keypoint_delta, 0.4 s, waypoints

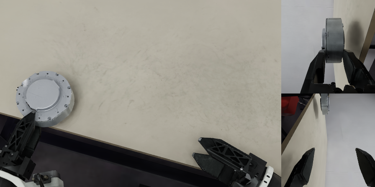R 95 592 162, -84 1 54, 0 -100 1, 74. L -182 630 224, 33 2 94, 1 100 -2, 28. Camera 681, 0 92 40, 100 0 0

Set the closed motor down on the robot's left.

R500500500500505500500496500 L489509498492476503493531502
